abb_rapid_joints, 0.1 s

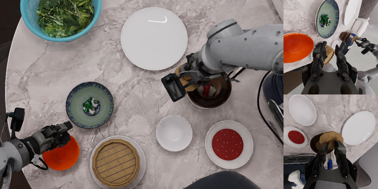R joints 50 -53 -70 -106 -18 -30 19, 405 -227 184, 10 23 -97, 99 2 11, 21. L joints 43 -40 -35 -84 -35 17 -52, 439 152 142, 14 -76 -64, 25 -60 76, 24. Camera 225 19 1153, 20 -10 -98, -46 -89 0
T_ROB_R: MoveAbsJ [49.9,-52.8,-70.0,-106.2,-18.4,-29.7,18.6], vmax, fine, tool0;
T_ROB_R: g_MoveTo 20.8;
T_ROB_L: MoveAbsJ [43.4,-39.6,-35.0,-83.9,-34.8,16.8,-52.2], vmax, fine, tool0;
T_ROB_L: g_MoveTo 24.5;

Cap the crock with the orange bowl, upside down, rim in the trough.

T_ROB_R: MoveAbsJ [49.6,-52.0,-72.3,-108.8,-19.2,-30.0,27.9], vmax, fine, tool0;
T_ROB_R: g_MoveTo 5.9;
T_ROB_L: MoveAbsJ [42.1,-31.5,-30.3,-95.0,-20.2,20.4,-47.5], vmax, fine, tool0;
T_ROB_L: g_MoveTo 23.6;
